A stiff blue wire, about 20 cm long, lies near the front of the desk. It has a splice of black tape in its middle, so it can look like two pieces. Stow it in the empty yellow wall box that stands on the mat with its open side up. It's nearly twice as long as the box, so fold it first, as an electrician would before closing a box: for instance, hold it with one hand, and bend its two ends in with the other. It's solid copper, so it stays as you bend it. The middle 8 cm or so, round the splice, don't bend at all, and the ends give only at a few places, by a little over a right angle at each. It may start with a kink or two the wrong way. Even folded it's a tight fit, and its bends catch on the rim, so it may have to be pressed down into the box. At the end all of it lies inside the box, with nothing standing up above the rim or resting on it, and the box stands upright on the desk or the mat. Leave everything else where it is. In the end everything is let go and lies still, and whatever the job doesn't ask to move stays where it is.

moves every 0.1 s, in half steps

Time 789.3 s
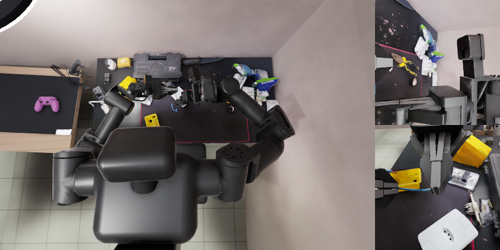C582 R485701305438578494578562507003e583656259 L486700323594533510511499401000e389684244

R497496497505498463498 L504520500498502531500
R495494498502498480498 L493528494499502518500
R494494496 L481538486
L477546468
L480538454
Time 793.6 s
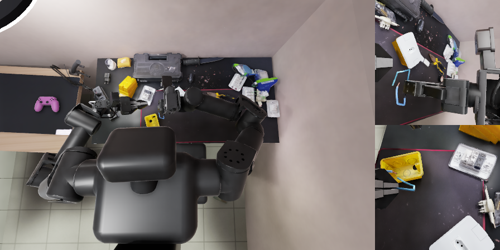C582 R466708295472596497595528509003e563663274 L445700305587544521524499403000e362666215

R460522478501498487498 L452498501499486503500
R454532481502502480498e439496540 L441498504499484503500
R439534466501500478498e424486551 L428498505497480503500
R467522484504498483498 L453498503499486503500
R468528481502498484498 L453502503499486503500
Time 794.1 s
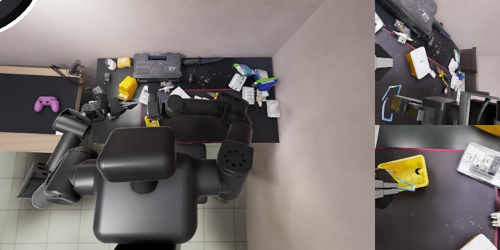C582 R455715290487599498599513508003e548663282 L431699306583547531536499407000e361662207

R460540483502502480498e425472544 L439502505498482501500
R448542475503498477498e405464546 L427502508499480503500
R471528489504498483498 L451502504499486503500
R492510497503498492498 L451502504498486501500
R503504503e494470520 L437504506498482501500
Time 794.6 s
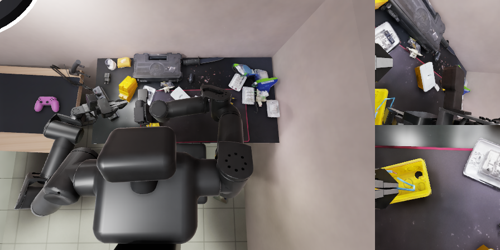C582 R448722286500600499600501508003e534658288 L417699307577548542549499413000e362659200

Re494462527 L429506507497480503500
R502498505 L453504503499488503500
L461504502498490501500
Re493468518 L462504503498490501500
Re492458526 L462504503498490501500
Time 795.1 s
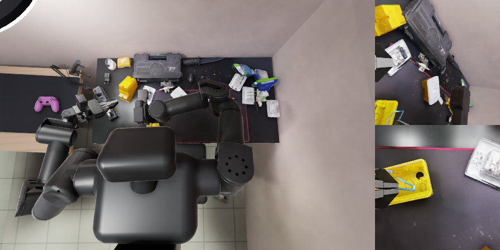C582 R448722286500600499600500508003e533652292 L406700308571550549558499418000e363659196

R503498507 L470504502498490501500e513508490
L477506501498492501500e511508491
L481504502
Re491460519 L482502504500496500500
Re488456523 L484502503500494500500
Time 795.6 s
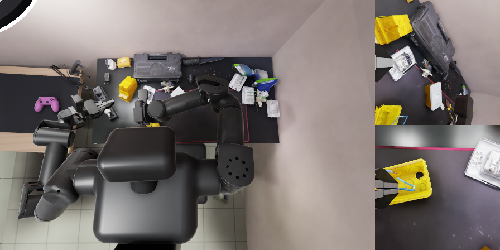C582 R448722286500600499600500508003e532648295 L401700309569550552561499421000e365659195

R502498505 L486502502
L486502502500494500500
L486502502
Re494476511 L492502501
Re493478510 L496502500
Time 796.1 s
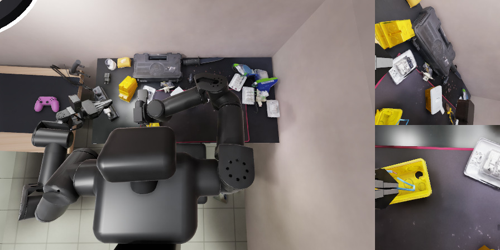C582 R448722286500600500600500508003e531644296 L398700309567551554563499422000e365659194

R502498504
hold
hold
hold
hold
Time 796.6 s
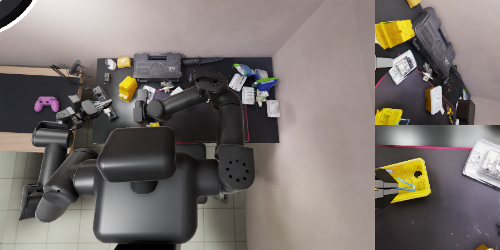C582 R448722286500600500600500508003e530643297 L398700309567550554563499423000e365659194

hold
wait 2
R497514499
R497526499500502500498
R500538500
R500540500
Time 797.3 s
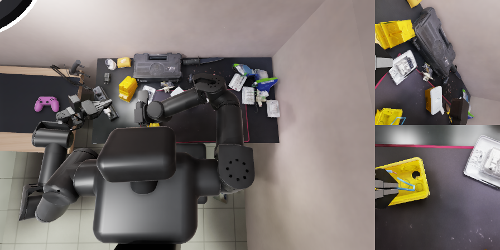C582 R448727286500600500600500508003e529645296 L398700309567550554564499423000e365660194

R502534499
R502526499
R500522500
R500520500
R503518501
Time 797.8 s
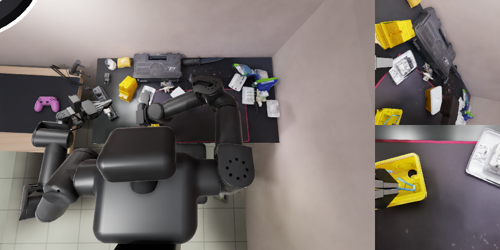C582 R448733286500600500600500508003e528648295 L398700309567550554564499423000e365660194

R503516501
R500510500
R500508500
R500512500e505516491
R501514502e505518491
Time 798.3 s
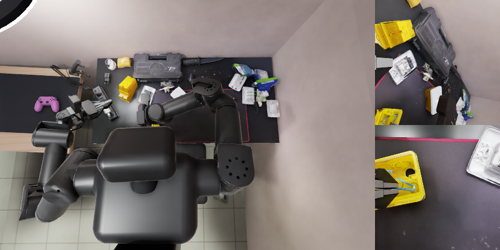C582 R448735286500600500600500508003e528649294 L398700309567550554564499423000e365660194

R502508499
hold
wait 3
R501502502500500500514
R500502500500500500509
R500500500500502500505
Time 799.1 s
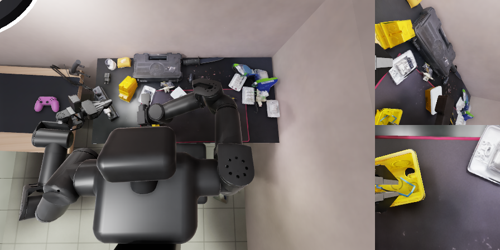C582 R448736286500600500600500508011e528650293 L398700309567550554564499423000e365660194

hold
hold
hold
R500470500
R500438500
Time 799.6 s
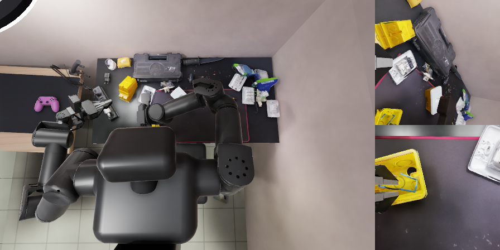C582 R448732286501600499600499507011e529649294 L398700309567550554564499423000e365660194

R497412503501500502521
R497402503501498502521
R495438504501498502514
R495478504
hold
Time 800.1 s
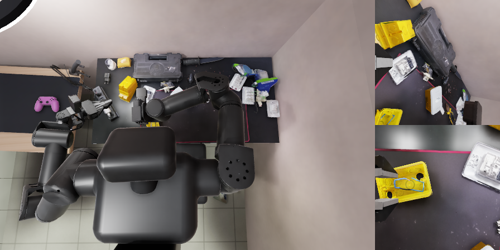C582 R447718286500600500600500508031e531644297 L398700309567550554564499423000e365660194

hold
hold
hold
hold
hold
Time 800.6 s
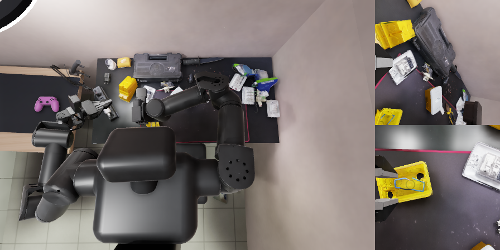C582 R448718286500600500600500508031e531644297 L398700309567550554564499423000e365660194

hold
hold
hold
hold
hold
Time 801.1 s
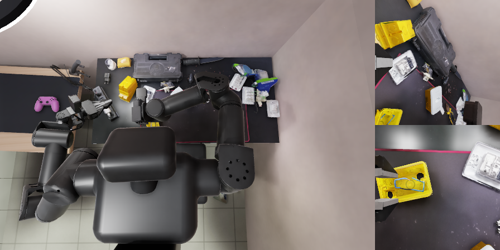C582 R448718286500600500600500508031e531644297 L398700309567550554564499423000e365660194

done
